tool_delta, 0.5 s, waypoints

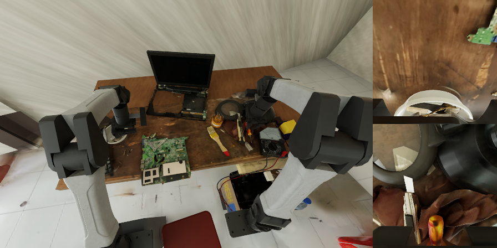R 301 539 339, 1 99 14, 100 1 -10, 16. L -345 558 334, -20 98 -6, 25 -1 -97, 49. Camera 587, 0 82 57, 100 1 0

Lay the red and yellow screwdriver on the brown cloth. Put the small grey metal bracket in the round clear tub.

R500500500500500500484 L500497497501500500456
